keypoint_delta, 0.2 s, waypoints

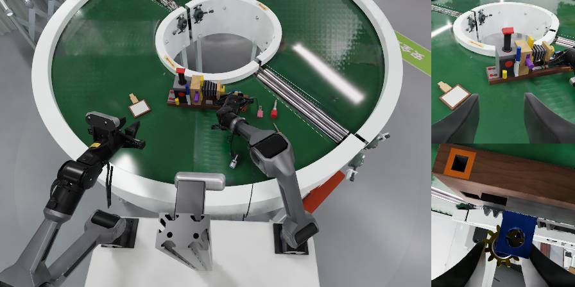R 88 854 685, 22 47 85, -96 25 11, 33. L -247 639 408, 29 38 88, 95 -1 -31, 40. Camera 921, 1 88 47, 100 -1 0

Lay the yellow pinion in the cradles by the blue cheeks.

R496500499465506506528490498 L500500500504500499496500501
